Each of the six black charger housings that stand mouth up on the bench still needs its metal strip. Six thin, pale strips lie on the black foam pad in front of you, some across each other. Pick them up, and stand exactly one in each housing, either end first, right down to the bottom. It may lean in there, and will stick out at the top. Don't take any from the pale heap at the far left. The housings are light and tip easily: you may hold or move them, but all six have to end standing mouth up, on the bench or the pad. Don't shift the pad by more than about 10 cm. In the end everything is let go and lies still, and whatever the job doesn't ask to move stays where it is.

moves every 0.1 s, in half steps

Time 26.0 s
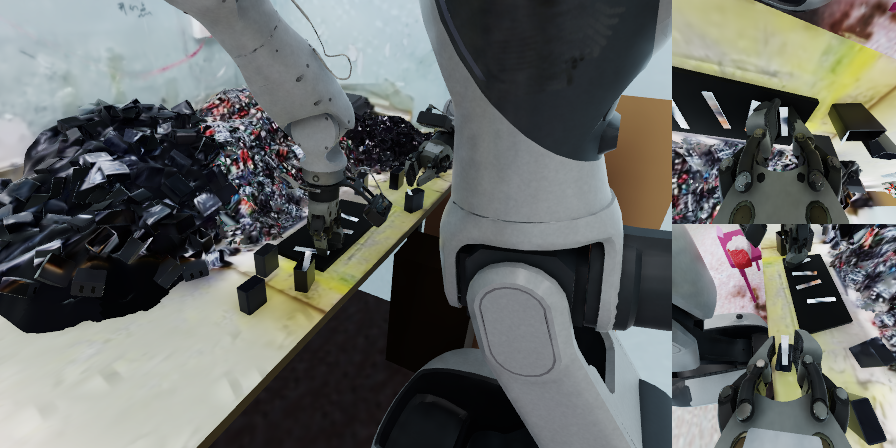C530 R541598464440541432425501567024e609501525 L494615419500600500472500404009e463490380

R499444502e589480478 L499446502
R497420503e636486453 L497426505
R488442510501504504500 L496450507
R487476512502506506500 L497484505
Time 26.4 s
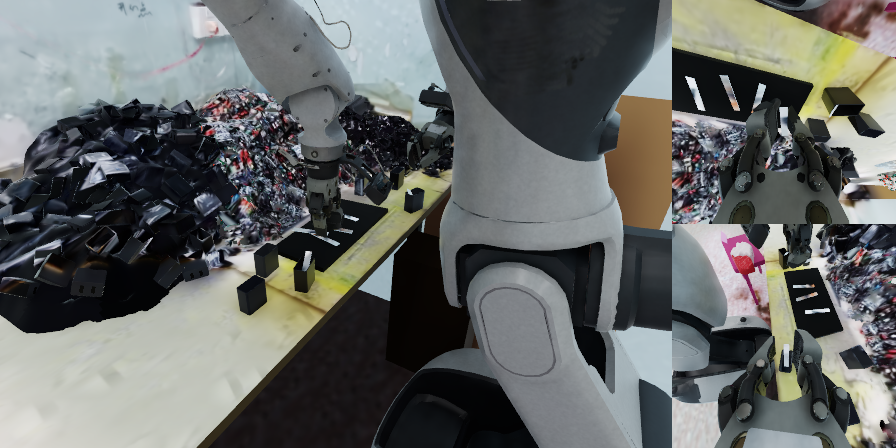C530 R541587464440542432425502566024e625498520 L493605420500600500472500404009e462483377

R497498505
hold
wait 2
R488504489508486493500 L493496498498490492492
R477506478516474489500 L489492497495480483492
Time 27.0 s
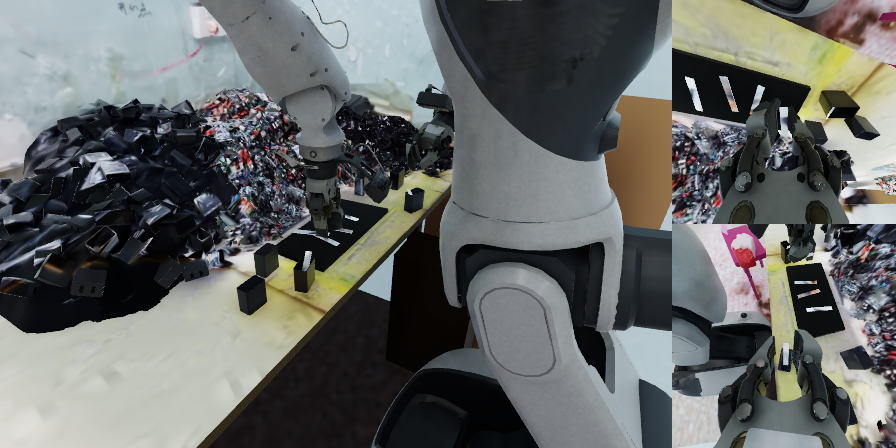C530 R541589464443545431423502564024e624498520 L494605419503600499474500403009e461483376

R456500465516468491500 L477486501496476480492
R452506458517468489500 L473482502498474480492
R453510454520466490500 L473480500498474480492e495476476
R457512452519466492500 L475480499499474482492e499476482
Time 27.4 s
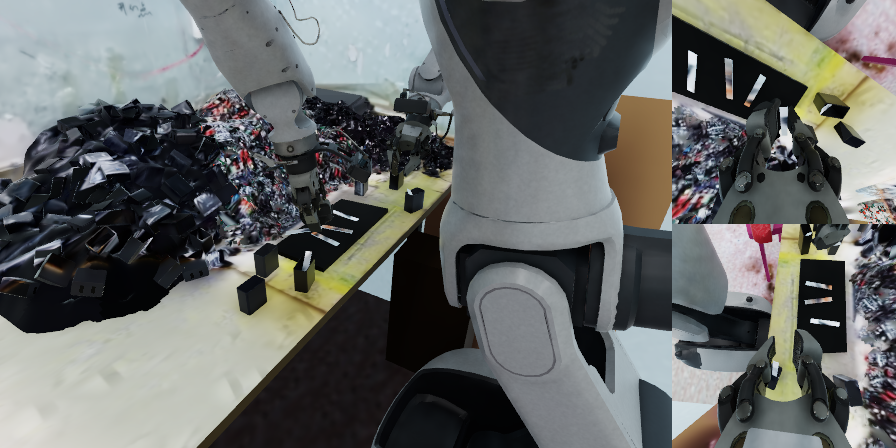C530 R530590456465560428410501544024e600495527 L490601418521598499495500400009e460481369

R457514454519466492500e388500504 L472480496499476482492
R458516458521466492500e392504495 L476482497500476479492
R456514459520466496500 L474482497503474480492
R458516458520466496500 L478484496503474480492
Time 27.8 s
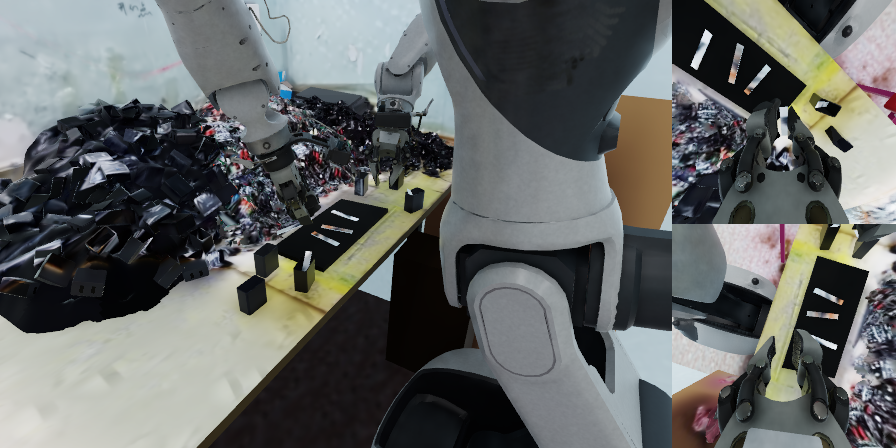C530 R522594448485572432403501522024e578494525 L486597418536593504512500401009e458480362

R461516459522468496500 L480484496503474480492e497494476
R461516461522468498500 L482486497504476480492e498494480
R464516463521466500500 L477486494504476480492
R464516465521468500500e418506456 L476486497504474480492
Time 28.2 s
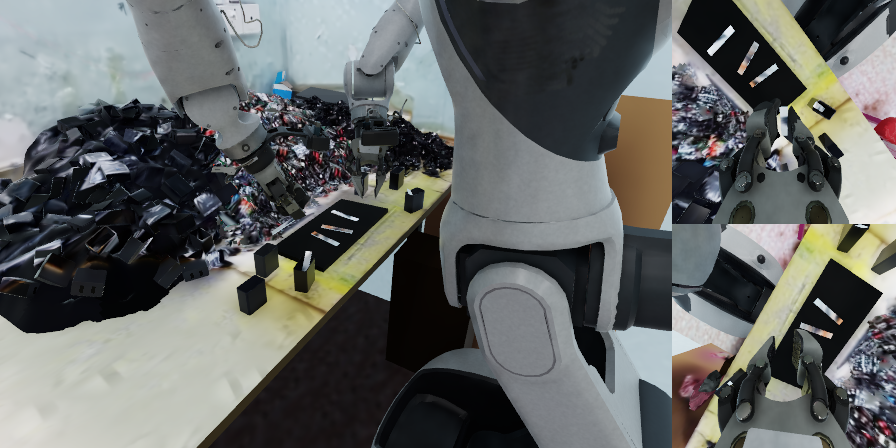C530 R515597442501582443400501500024e558493518 L482593418548586515530500405009e458480356

R467516466521468502500e425508451 L480488496507474481492
R466514464520468503500 L484490494509476481492
R468516468520468504500 L486492494508476479492
R468516470521468506500 L484492494509474481492
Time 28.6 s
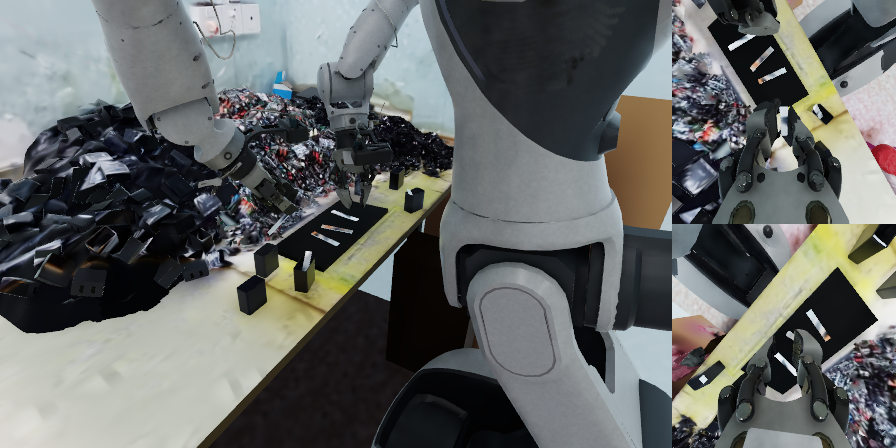C530 R508601436510590458403500478024e544493507 L479590417556577530546500411009e458482349

R472516471521468506500 L484494494509474483492
R473516473521468506500 L486494496509474481492e502512472
R476516474521468508500 L486496496511474482492e503516474
R478516475519470509500 L486500494512476484492
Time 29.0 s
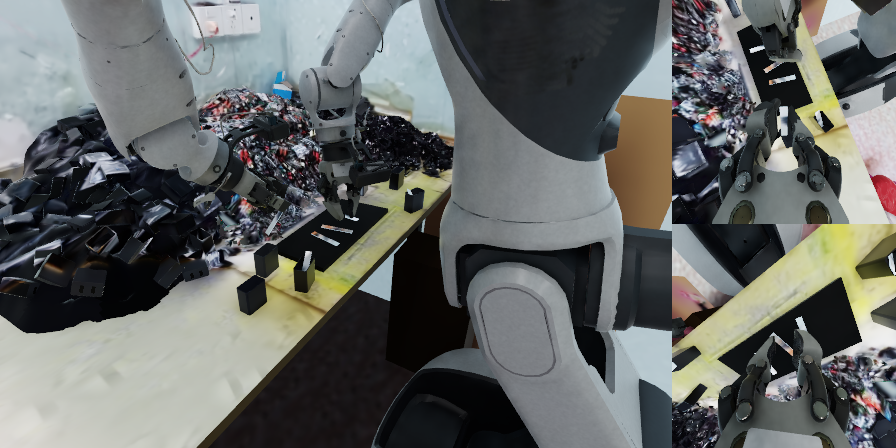C530 R503604432512596475410500457024e533493495 L476588417559566547562501422009e458485342

R489510483510482505500 L491502492507486489492
R490508486510482505500e475486457 L493504496507488489492
R489510491512480507500e473480450 L492502500509484489492
R488508489512480507500 L493504496508484491492
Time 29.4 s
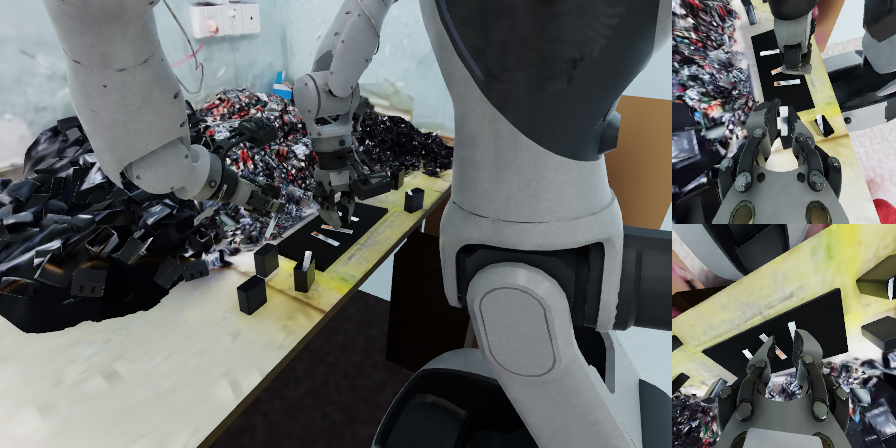C530 R501606429511598485417501445024e528491487 L474588417558559557570500429009e459489338

R492508494511482507500 L495502497508486491492
R492508494511482507500 L496502499510486491492
R494508495511482507500 L498504499510486491492
R496506495508486506500 L498504499506488492492
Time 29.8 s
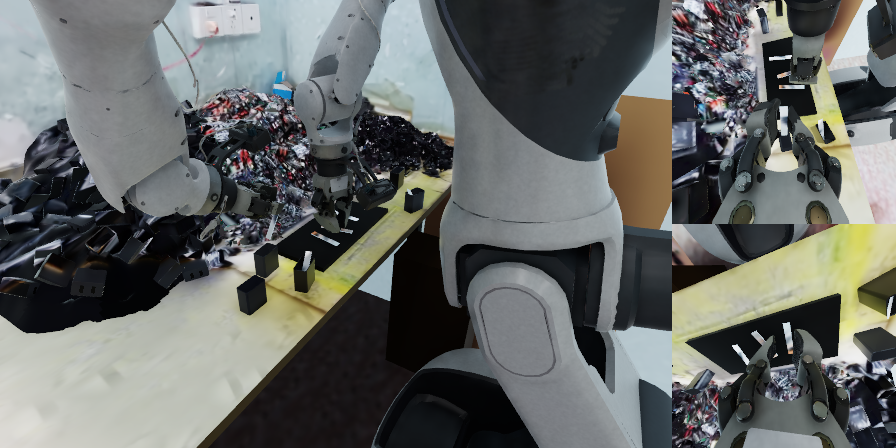C530 R499608428507600493424500435024e526491481 L473589417555551566577500436009e460492335

R497506497511480509500e489490470 L498504501510484491492
R495508497515472514500e488488466 L496504501516478489492
R499504496509482508500 L501508496508486491492
R503502497 L501504496
